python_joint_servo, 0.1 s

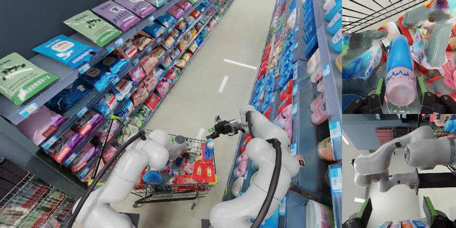R joints -33 54 21 -83 46 69 -46, 540 -210 1190, -41 91 -1, 0 -1 -100, 88. L joints -26 63 -4 -98 17 169 -20, 552 -54 819, 14 -7 -99, -40 -92 1, 58. Camera -77 6 2151, 63 3 -78, 7 -100 2
right.servo_j([-0.583, 0.951, 0.360, -1.449, 0.796, 1.210, -0.808])
right.gripper.move(0.088)
left.servo_j([-0.456, 1.106, -0.062, -1.710, 0.304, 2.956, -0.350])
left.gripper.move(0.058)

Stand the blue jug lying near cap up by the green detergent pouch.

right.gripper.move(0.087)
left.servo_j([-0.475, 1.117, -0.042, -1.710, 0.304, 2.968, -0.373])
left.gripper.move(0.065)
